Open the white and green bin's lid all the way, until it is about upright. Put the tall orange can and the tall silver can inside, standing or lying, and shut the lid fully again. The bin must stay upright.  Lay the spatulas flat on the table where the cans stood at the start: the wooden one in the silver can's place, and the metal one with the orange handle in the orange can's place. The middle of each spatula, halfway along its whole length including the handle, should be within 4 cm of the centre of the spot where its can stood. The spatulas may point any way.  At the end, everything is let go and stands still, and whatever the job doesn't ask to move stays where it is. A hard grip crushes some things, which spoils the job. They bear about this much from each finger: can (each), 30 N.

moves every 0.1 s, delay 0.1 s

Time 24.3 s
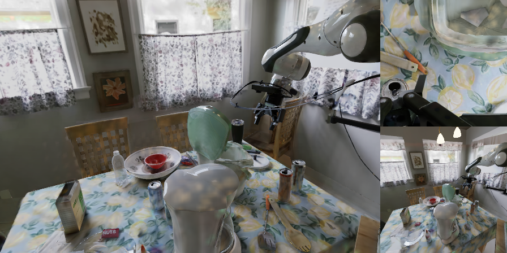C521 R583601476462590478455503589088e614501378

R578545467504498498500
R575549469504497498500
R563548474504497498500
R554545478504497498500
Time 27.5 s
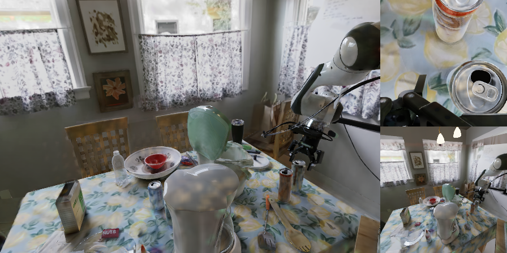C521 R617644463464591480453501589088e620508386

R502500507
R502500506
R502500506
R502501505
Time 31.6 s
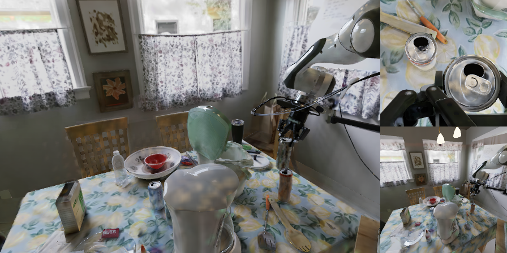C521 R597611471460590481452498588057e618500376

R438450524498501496500
R435453524498501496500
R432456523499501496500
R430460524499501497500
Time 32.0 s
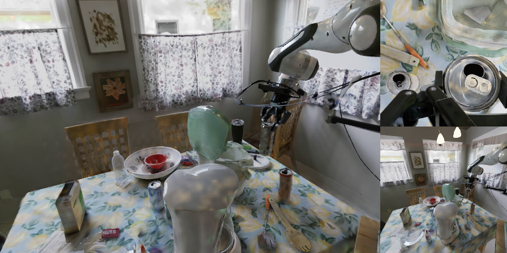C521 R577594476460590480452498588057e614499375

R426470525499502497500
R422479526498502497500
R421493526498502497500
R420502527498502497500
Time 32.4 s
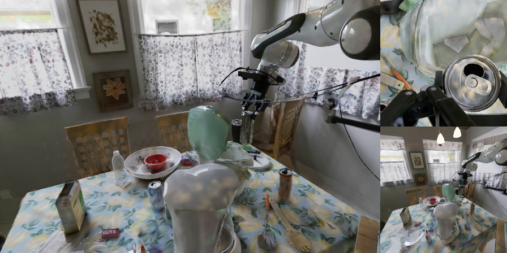C521 R554582479460590480451498587057e608503377

R430512526498503497500
R440517525499503498500
R457520522499503498500
R470519519499503498500
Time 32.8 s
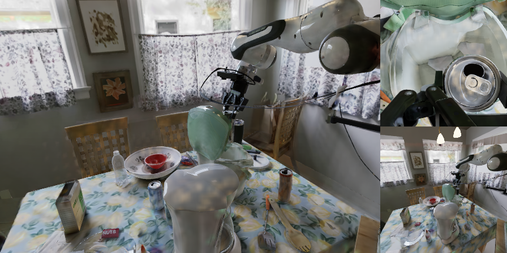C521 R536584483462590480451499587057e601510383

R482514516499503499500
R489509513
R493505511
R494504509
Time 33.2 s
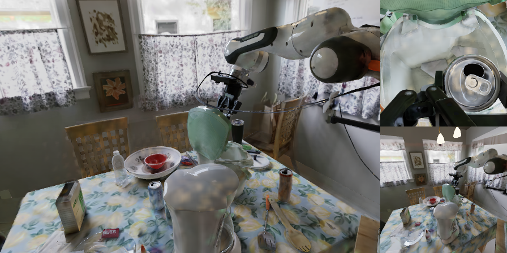C521 R533587485462590480452499587057e599514386

R495504508
R496504507
R497504505
R498502503
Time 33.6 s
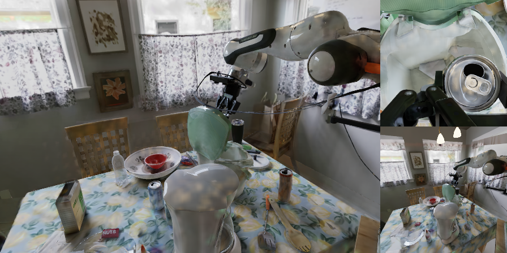C521 R531588486462590480454500589057e598516387

hold
hold
R501498499
R501498499
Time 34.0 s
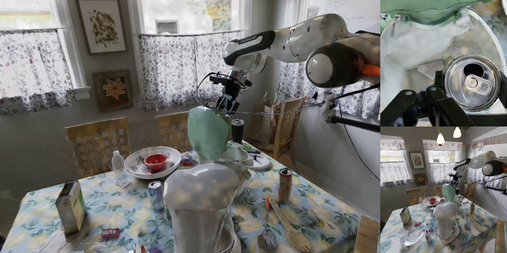C521 R531588487462590480454500589057e598517388

R501499498
R501500498
R501500498
R501500498
R501500498
R501500498
R501507498
R500514498
R499532498
R497548499
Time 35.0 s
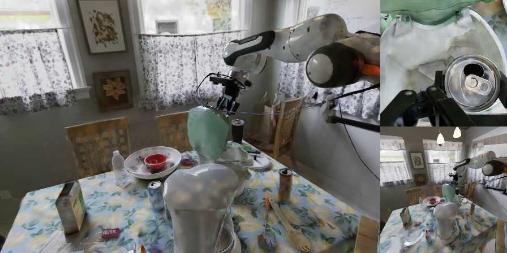C521 R531590486462590479454502589057e598517389

R495566501
R493577502
R491581502
R489579501503499501500
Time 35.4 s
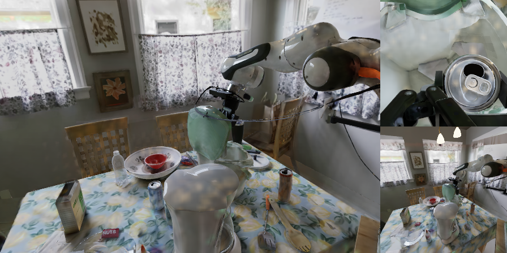C521 R530609485463590478455503589057e596521390

R487573500503499502500
R486568500503499502500
R487558501503499502500
R489550502503499502500
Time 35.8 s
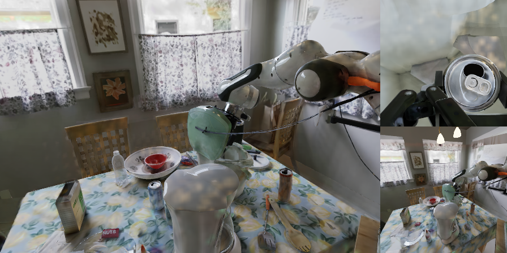C521 R527630484463590478454504589057e594528393

R492537504504499502500
R494527505504499502500
R495516506504499502500
R496508506503499502500
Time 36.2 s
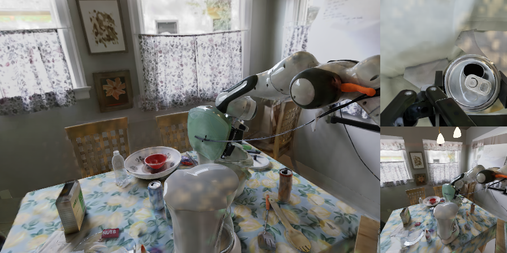C521 R526640483463590478454503589057e592532395

R496505506503499502500
R496503506503499502500
R496503506503499502500
R496503506503499502500
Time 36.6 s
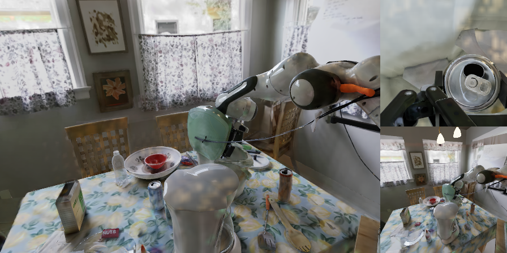C521 R526640483463590478454503589057e592532395

R497504505503499501500
R498504504
R499503503
R500502502
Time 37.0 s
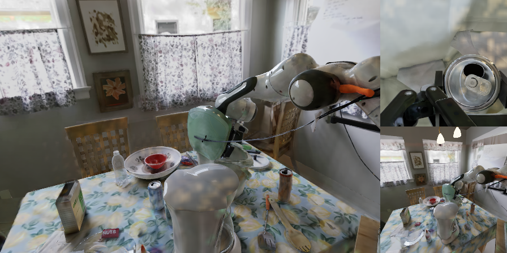C521 R525641484462590480453500588057e592533395

R501500502
R501499502
R501499501
hold
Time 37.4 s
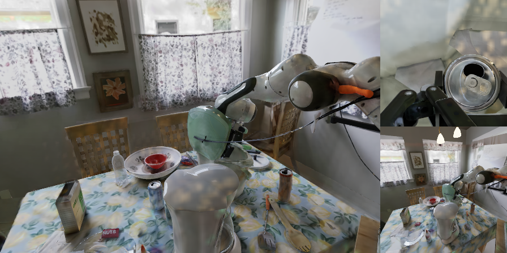C521 R525641485462590480453500588057e591533395

hold
hold
hold
R500500499499500500512
R500499499499500500512
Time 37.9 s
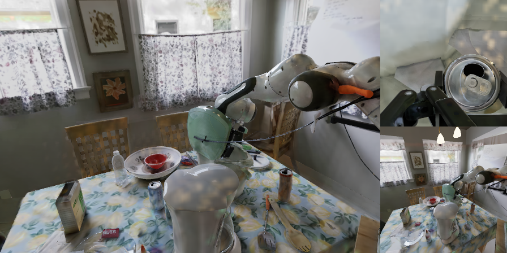C521 R525641485462590480453500588059e591533395

R502491499499500500510
R504482500
R512460498
R521439494
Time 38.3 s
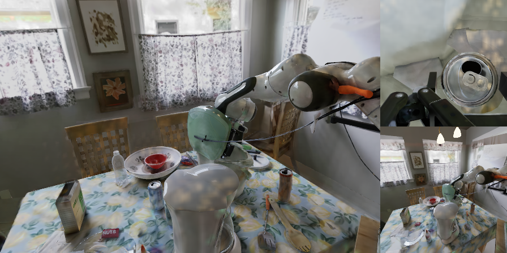C521 R525639486462590481453499588069e592531394

R539427484
R555422474
R574438459
R586455446498498499500
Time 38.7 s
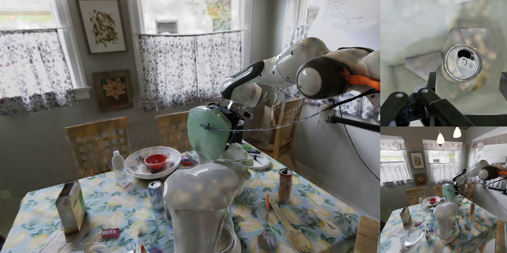C521 R535618486461590482454498589069e597520390

R593476436498497498500
R594490429497496498500
R593500426497493497500
R590505426498490496500
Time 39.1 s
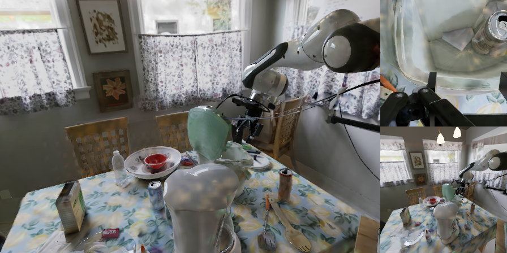C521 R562613475462590479453500588069e607505380

R586514429500491497500
R581521432501492498500
R569528441502494499500
R559532448502495499500
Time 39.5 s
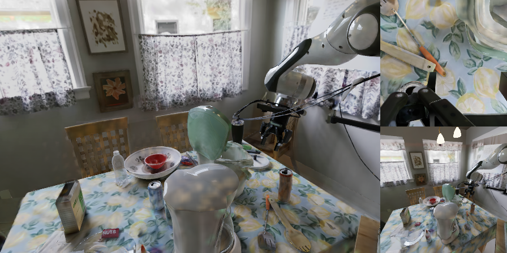C521 R586618460464590476447502585069e614498373

R540528460502496499500
R526523470502497499500
R513513479502497499500
R505505485502498499500
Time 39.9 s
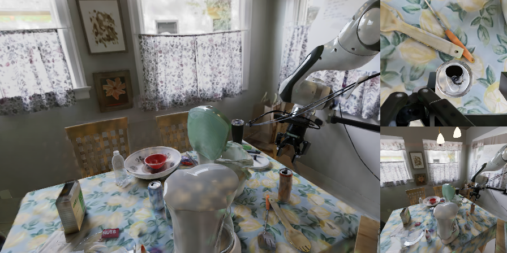C521 R596627452465590476445502584069e617496371

R502500488
R501498489
R501498489
R501498489
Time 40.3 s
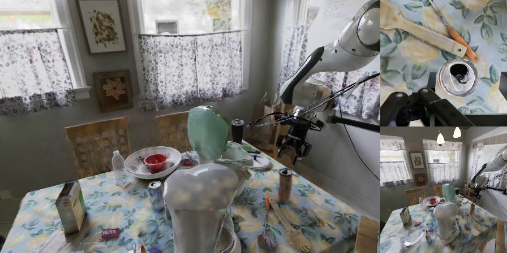C521 R597627452465591476445501584069e617496371

R500498490
R500498492
R501499495
R502500498
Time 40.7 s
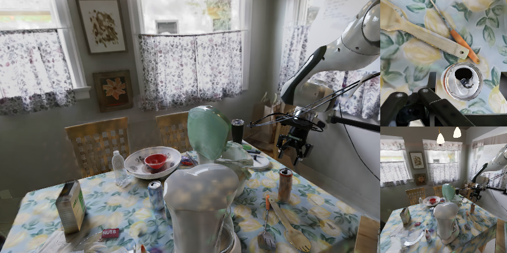C521 R596627449466591477445500583069e618495369

R502501500
R502501502
R501501502
R500501502
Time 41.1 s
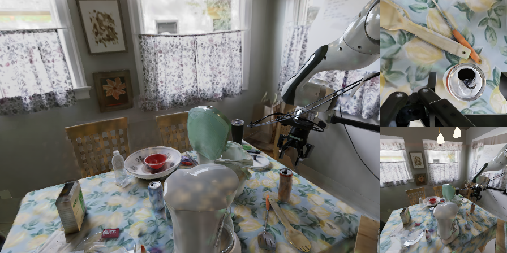C521 R597627449466591477444500583069e618494368

R500501502
R500501502
R500501502
R500501502
R500501502
R499508503500500500520
R499515504500500500520
R498530505500500500517
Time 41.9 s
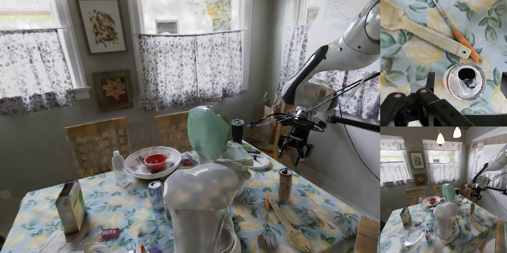C521 R597627449466591477444500583081e618495369

R498543506500500501507
R497547506
R497546506
R497537507
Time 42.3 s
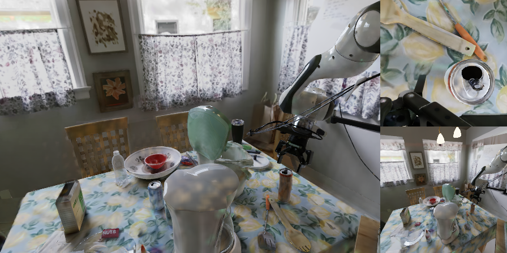C521 R597639449467591476444502583088e616499375

R496527507
R496515507
R496507507
R496502506
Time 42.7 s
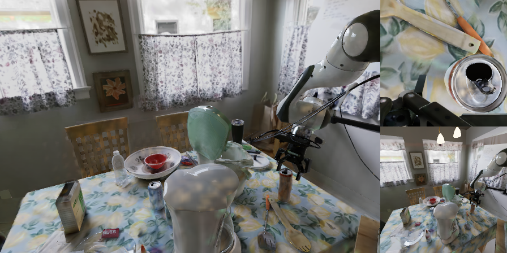C521 R597646449468591475444502583088e615502379

R497501505
R497501504
R497501504
R498501503
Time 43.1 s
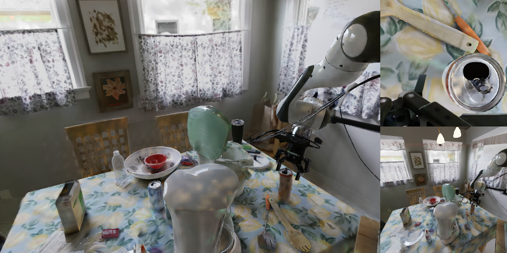C521 R597645450466591476444501583088e615503380

R498501502
R499501501
hold
hold
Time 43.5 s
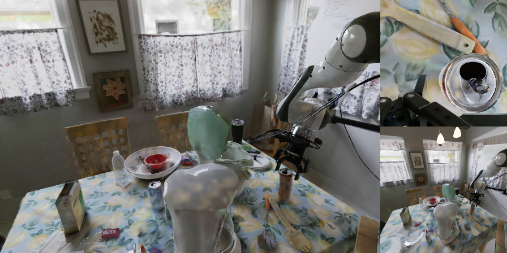C521 R597646450465591477444500583088e615503380

hold
hold
R500500500500500499466
R500500500500500499466
R500500500500500499469
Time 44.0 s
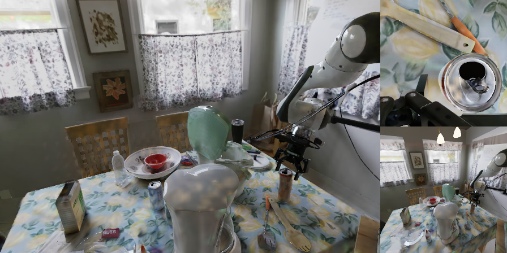C521 R597646450465591477444500583075e615503380

R500500500500500499480
R500500499500500499490
hold
hold
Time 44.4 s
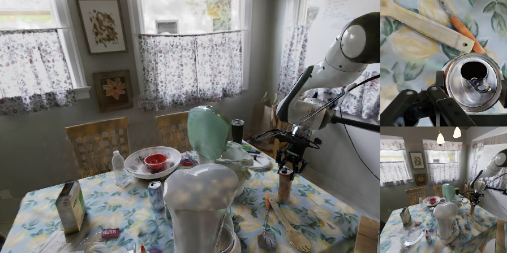C521 R596646451466591477444500583055e615503380

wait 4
R502500499
R502493499
R502486499
R499468501
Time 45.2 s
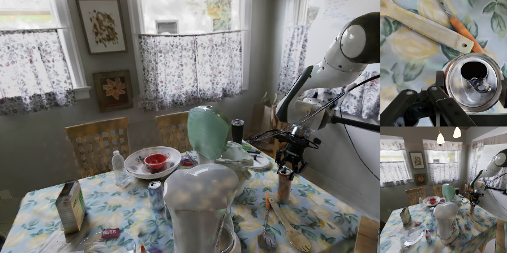C521 R596646451466591477444500583055e615502379

R495451503
R486430505
R479415507
R473409509
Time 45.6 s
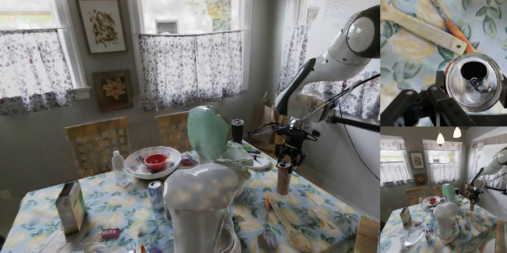C521 R593632454467592478444500583055e615498374

R470409510
R467413511
R465418513
R459424515497499500500
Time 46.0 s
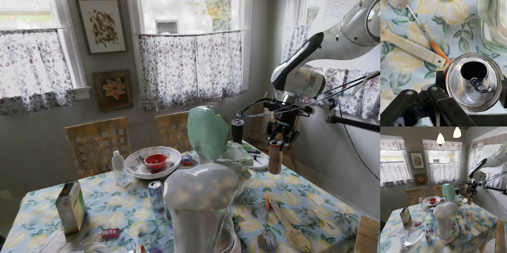C521 R583607458466592479445498583055e616493365

R454428517497498499500
R445440519497498500500
R437450521497499500500
R434469523496499501500
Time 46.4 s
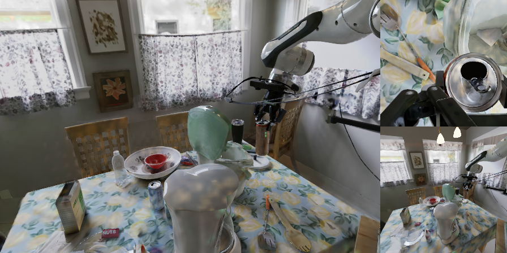C521 R567587463466592479444498583055e614493365

R432486525496500501500
R440502524496500501500
R448511522496500502500
R463513518496500503500
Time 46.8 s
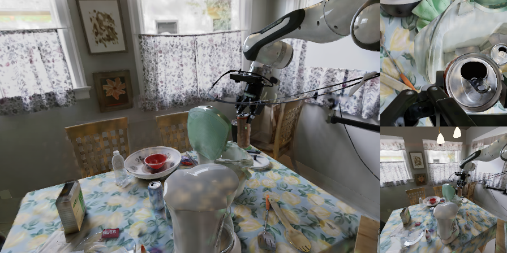C521 R549585468467592479444499583055e608498370

R474510514496500503500
R485504510497500503500
R491497507497500503500
R494493504498500503500
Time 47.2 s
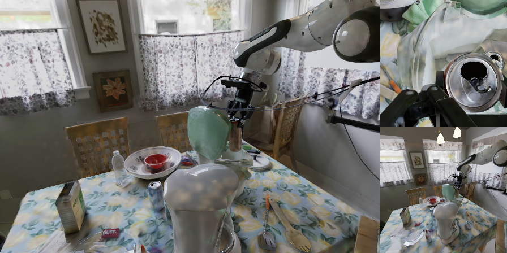C521 R544590472467592478444500583055e604502375

R495492502497500503500
R496492500497500503500
R496493499497500503500
R498495500498500502500
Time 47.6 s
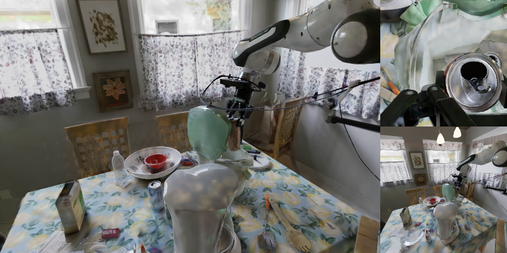C521 R543589472466591477444500583055e604502376

R499497501
hold
hold
hold
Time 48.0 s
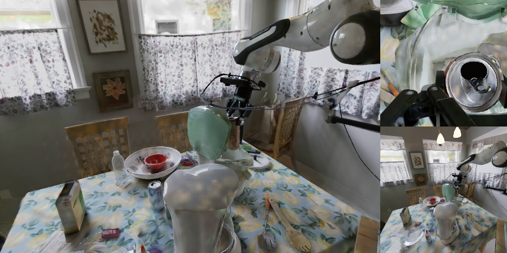C521 R543588472465590476445500583055e604503377

hold
hold
hold
hold
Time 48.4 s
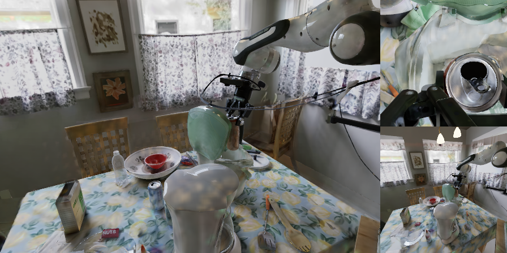C521 R542588472465590476444500583055e604503377

hold
R501507499
R500514498
R500534497
R499552496
R498569495
R497579494
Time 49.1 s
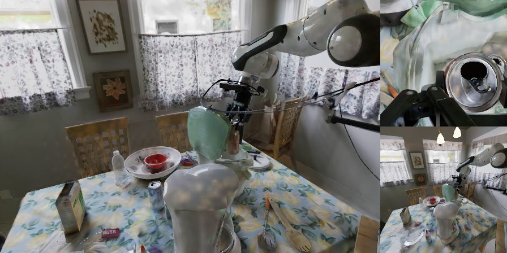C521 R542598471465590475445502584055e603506379

R496581493
R495579493
R494574493
R493569493503499501500
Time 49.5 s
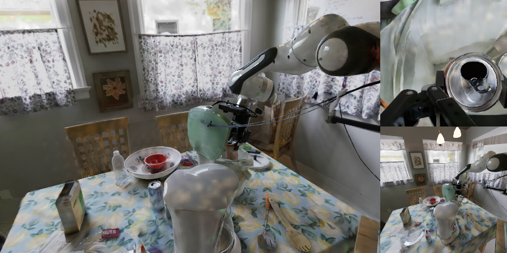C521 R540622469465590474445503584055e600511384

R494560493503498501500
R495552494503498500500
R497538496503498500500
R498528498503499500500
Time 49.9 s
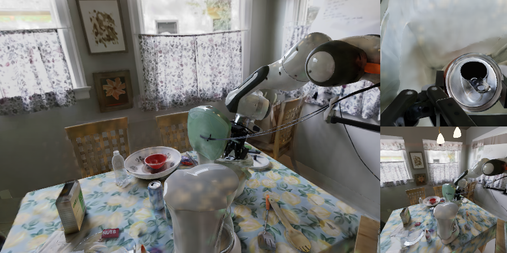C521 R538639467465590473445503584055e597517388

R499515500503499500500
R500507501504499500500
R501503502504498500500
R501502502504498500500
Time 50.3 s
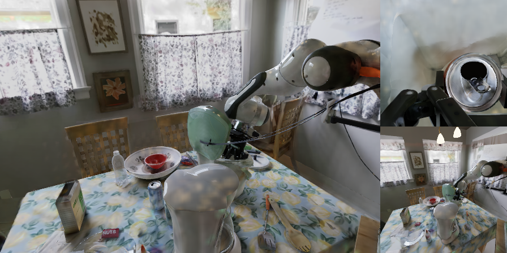C521 R538642467464590474446503584055e596519389

R501502501503498500500
R501502501503498500500
R501502500503499500500
R501502499
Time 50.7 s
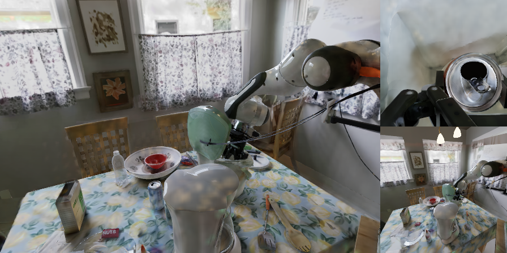C521 R537642468464590475445501583055e596519389

R502501498
R502500497
R503499498
R503498499
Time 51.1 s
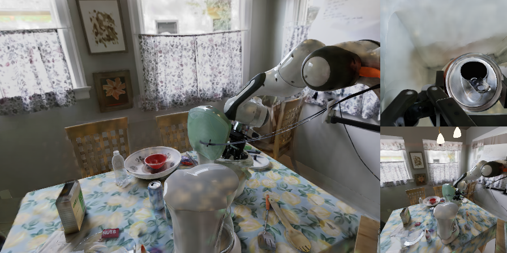C521 R537643468464590476444500583055e596519389

R503498499
R502498499
R501498499
R499498499
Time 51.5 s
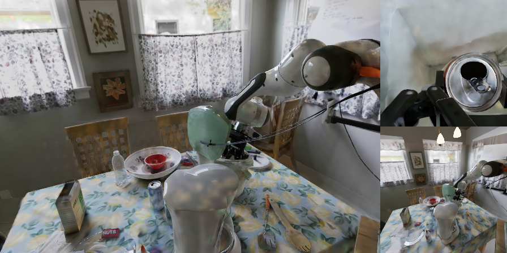C521 R538643467465590476444500583055e595519388

hold
hold
hold
hold
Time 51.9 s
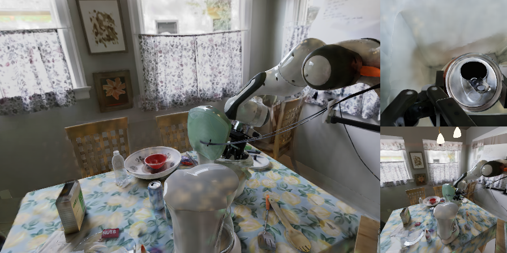C521 R538643467465590476444500583055e596518388

hold
R500500500500500500515
R500500500500500500515
R501492501500500500513
R502485502
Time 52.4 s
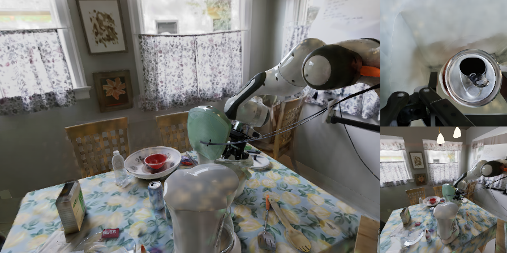C521 R538642467465590476444500583070e596518388

R505464503500498500500
R508445503500496499500
R512426501500490497500
R515414500500486496500
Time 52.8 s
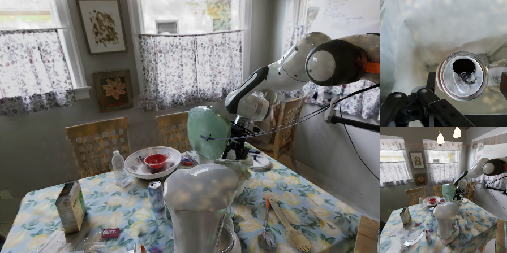C521 R539631469465591477442498581070e598514385

R515409499502477494500
R516410499504470492500
R514417499506462491500
R512424500508457491500
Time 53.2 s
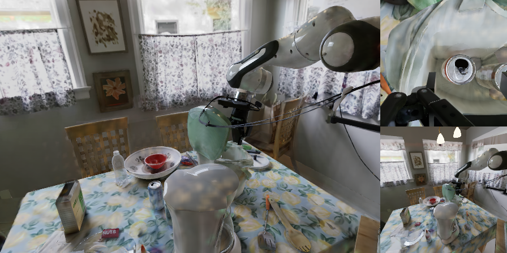C521 R542603468475593473423498563070e601506379

R508426501510455492500
R504425502511454494500
R494422502512456496500
R486419503512459498500
